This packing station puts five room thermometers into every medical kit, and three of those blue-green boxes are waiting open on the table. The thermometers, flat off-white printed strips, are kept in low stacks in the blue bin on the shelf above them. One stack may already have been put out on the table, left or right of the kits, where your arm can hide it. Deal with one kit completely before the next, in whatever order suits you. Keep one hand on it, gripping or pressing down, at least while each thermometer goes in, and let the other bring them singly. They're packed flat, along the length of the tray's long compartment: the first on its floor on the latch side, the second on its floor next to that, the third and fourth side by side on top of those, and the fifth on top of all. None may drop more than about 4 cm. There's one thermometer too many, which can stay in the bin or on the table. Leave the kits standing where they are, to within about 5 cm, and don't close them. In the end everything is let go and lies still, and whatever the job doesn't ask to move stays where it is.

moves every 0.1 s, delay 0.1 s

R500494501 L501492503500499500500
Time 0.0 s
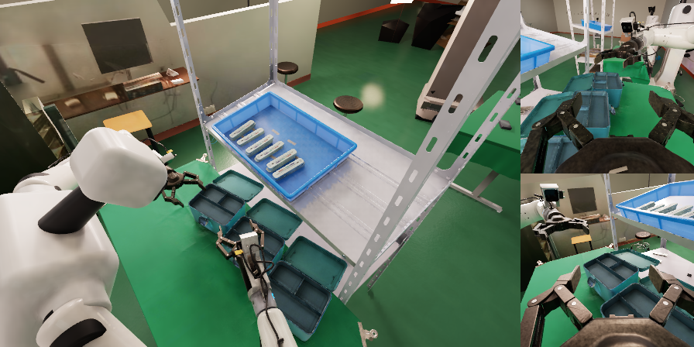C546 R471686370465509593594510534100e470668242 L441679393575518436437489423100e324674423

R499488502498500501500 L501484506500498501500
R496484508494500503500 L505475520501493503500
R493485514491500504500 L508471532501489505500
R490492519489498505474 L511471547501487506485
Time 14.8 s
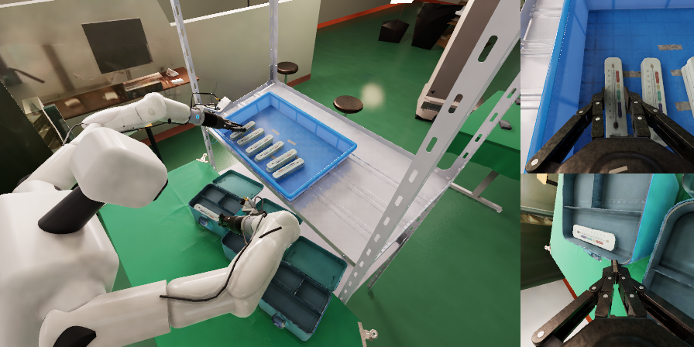C546 R452725397448569550569569477000e487644303 L478682502562564546562496422030e361634437

L497467493500507501490
L497457486500511502490
L486458473499513502490
L477465459499515502490
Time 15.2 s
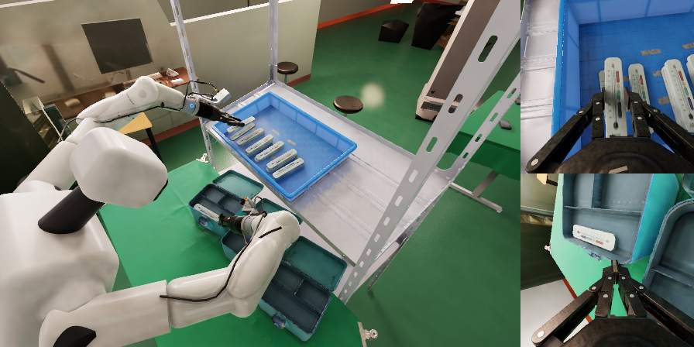C546 R452725397448569550569569477000e487644303 L477672498564566539553499415030e360628437

L466479455499516503490
L461489456499516504490
L461501455499515504490
L464506452499516503490
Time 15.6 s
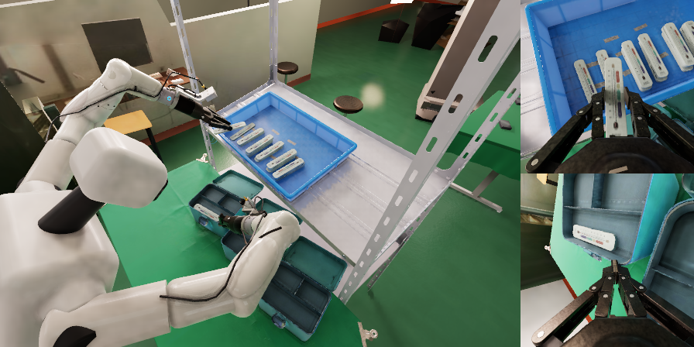C546 R452725397448569550569569477000e487644303 L464662476568570520527501404030e347623438

R501501499 L466518453499516504490
L470526455499516504490
R501502499 L476536455498517505490
R501503499 L480541457498516505490
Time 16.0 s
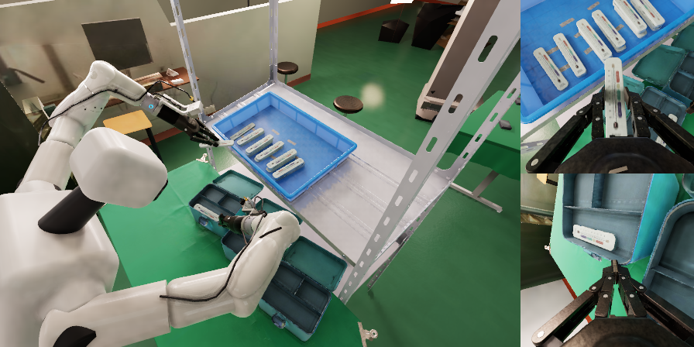C546 R452725397448569550569568478000e487644303 L454668458568573505504502400030e337626437

R502503499 L485546458498516505490
R502504499 L488550460498517505490
R502504499 L491552462498517504490
R502504499 L494554463499516504490
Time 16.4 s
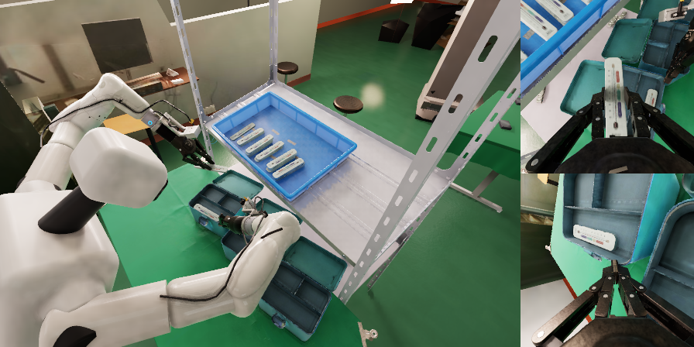C546 R452725397448569551569569478000e487644303 L447688439561578485475501403030e335634437

R502504499 L495557465499515505490e509515501
R502504499 L497558466499516505490e515515501
R502504499 L499549475499513504490
R502504499 L500544479499511503490
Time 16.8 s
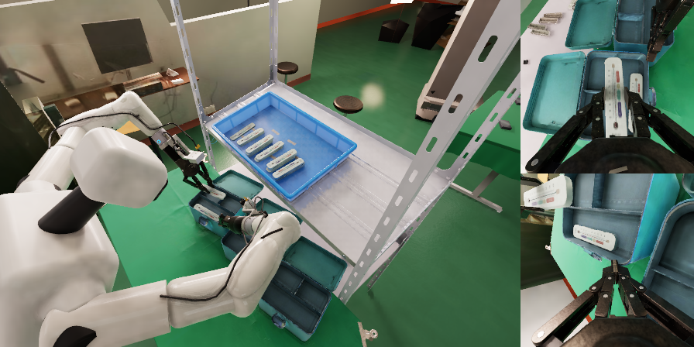C546 R452725397448569551569569478000e487644303 L446710426551581472453500412030e339640438

R502504499 L500531487499507502490
R502504499 L499522492499503502490
R502504499 L500510496
R502504499 L499505499
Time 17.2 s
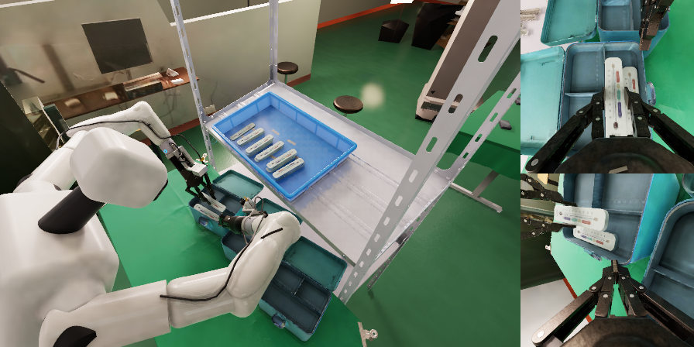C546 R452725397448569551569569478000e487644303 L446720421547582468446498416030e343645438

R502504499
R502504499
R502504499
R502504499
R502504499
R502504499
R502504499
R502504499
R502504499
R502504499
R502504499
R502504499 L500502500
R502504499 L500504499
R502504499 L500507499
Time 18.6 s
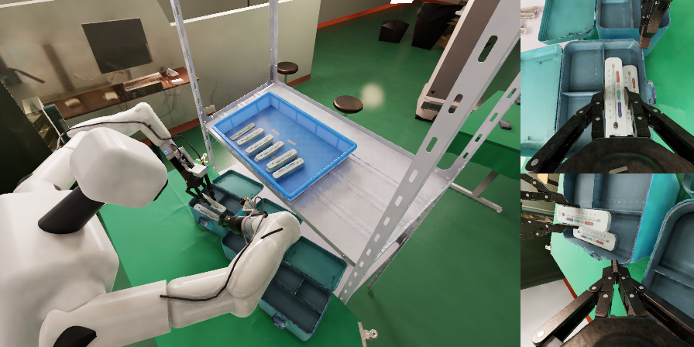C546 R452725397448569551569569478000e487644303 L446722421546582468446498416030e344646438

R502504499 L499508499
R502504499 L499507500
R502504499 L500504500
R502504499 L500502500500500500515
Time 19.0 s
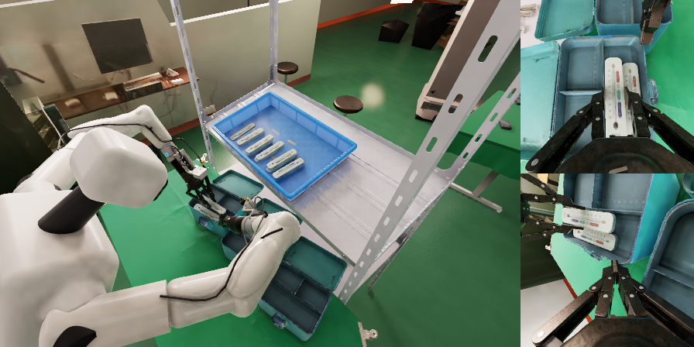C546 R452725397448569551569569478000e487644303 L446724421546582468445498416030e343647438

R502504499 L500501499500501500515
R502504499 L500500500500501500511
R502504499
R502504499
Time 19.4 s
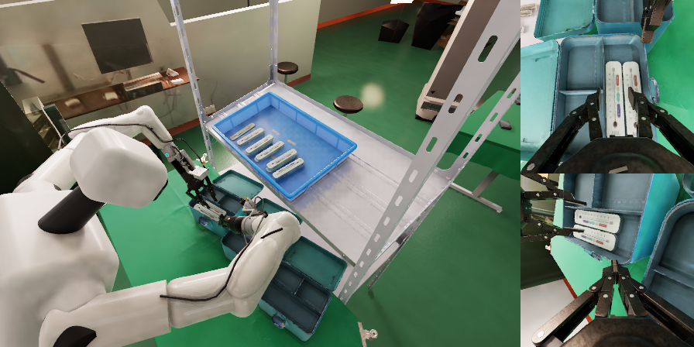C546 R452725397448569551569569478000e487644303 L446725422546583467445498417043e344647438

R502504499
R502504499
R502504499 L500491502500498500500
R502504499 L501483505500497499500
R502504499 L503472517500492498500
R502504499 L505463525500487497500
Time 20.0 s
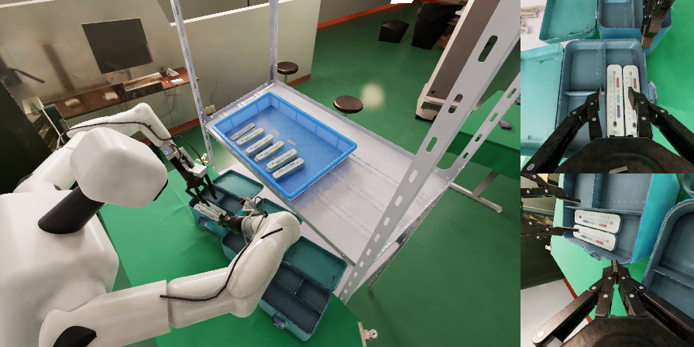C546 R452725397448569551569569478000e487644303 L446722422547582468446498416044e343646438

R502504499 L508454534501484495500
R502504499 L509450540501481495500
R502504499 L510449543501481495500
R502504499 L511449543501482495500
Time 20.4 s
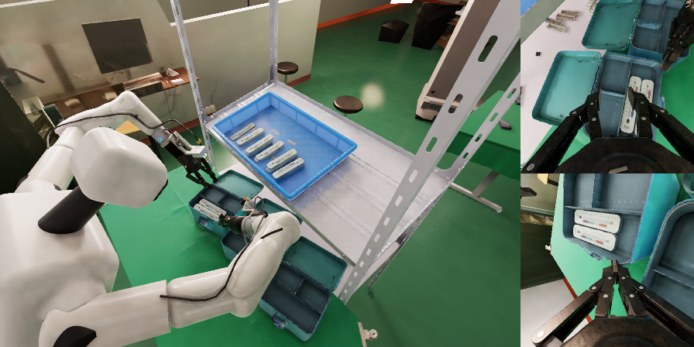C546 R452725397448569551569569478000e487644303 L449705433556580479468497405044e336640438

R501502499 L511450544500481495500
R500500500 L512451544501481496500
L514454545502481496500
L516456544502482496500
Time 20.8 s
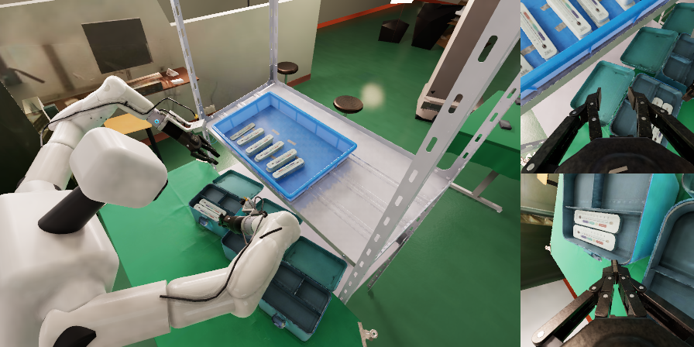C546 R452725397448569551569569477000e487644303 L454683453565576498500497400044e335631437

L518462546502482495500
L521466548503481495500
L523477549503481495500
L527483549504481495500
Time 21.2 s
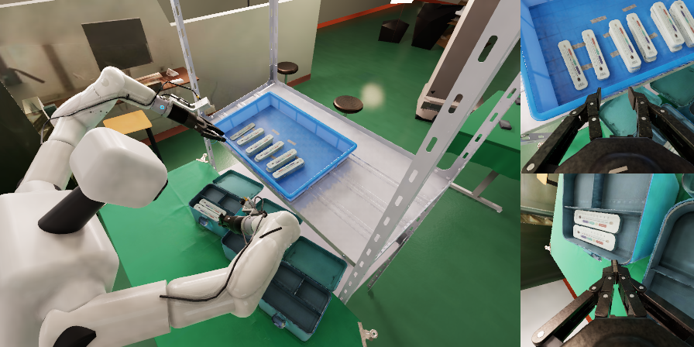C546 R452725397448569550569569477000e487644303 L461669473568571519529497404044e341626438

L528498549503481496500
L530506547503482496500
L524519537502486497500
L520526527501489498500
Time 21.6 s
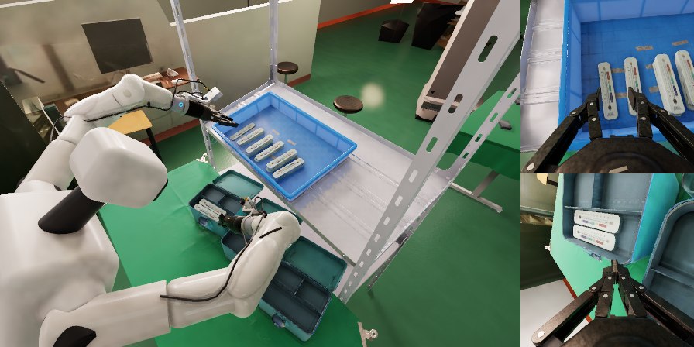C546 R452725397448569550569569477000e487644303 L471668494564565540556497417044e352625438

L511525515500494499500
L506520503501499500500e507516500
L501510501e503511500
L499507501
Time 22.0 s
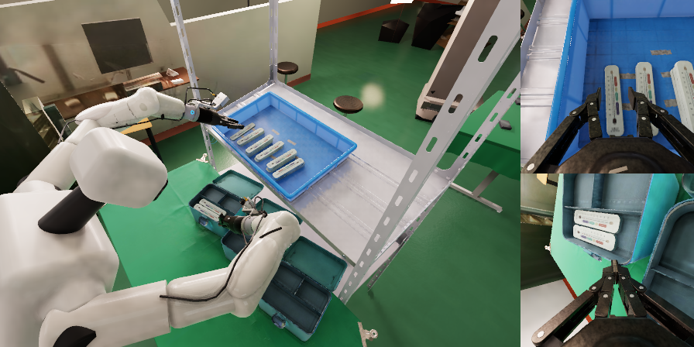C546 R452725397448569550569569477000e487644303 L475676499562564546562496421044e358631438

hold
hold
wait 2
L501502501
L503505502
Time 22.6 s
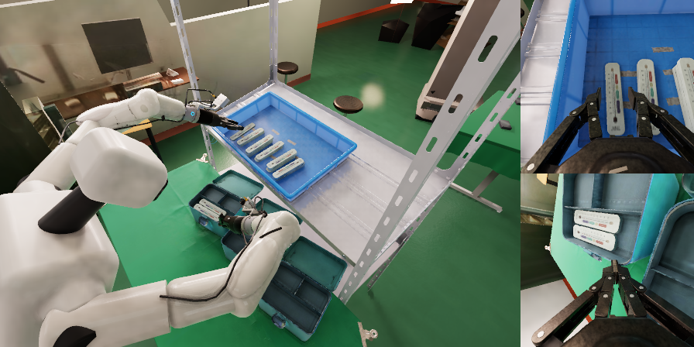C546 R452725397448569550569569477000e487644303 L475677500562564546562496422044e358632438

L505509503500499500500
L505512503
L505514502500499501500
L504514503
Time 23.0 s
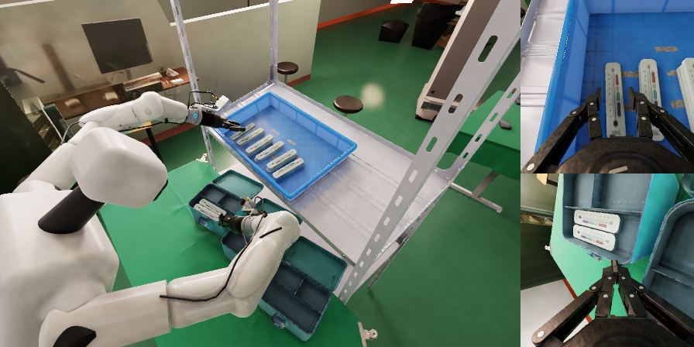C546 R452725397448569550569569477000e487644303 L476680501561564547563496422044e360634438

L505510501
L503508501
L501505501
L500504500
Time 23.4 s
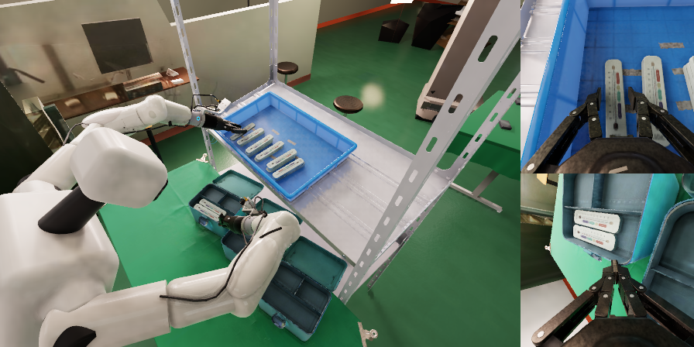C546 R452725397448569550569569477000e487644303 L478684502561564547563496423044e361635437

hold
hold
L500501500499500500477
L500501500499500500477
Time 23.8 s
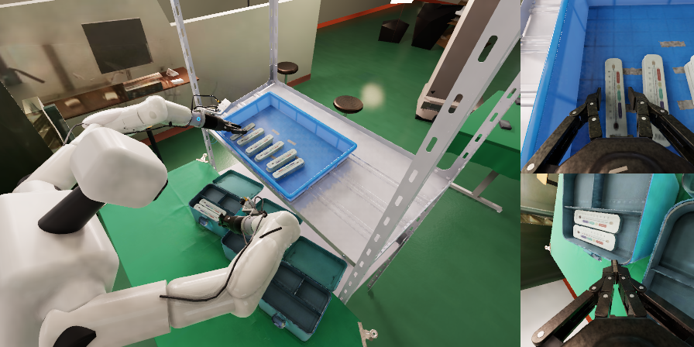C546 R452725397448569550569569477000e487644303 L478684502561564547563496423040e361635437

L500499500500500500485
L500498499500500500491
L500499499500500500491
L500500500500500500491
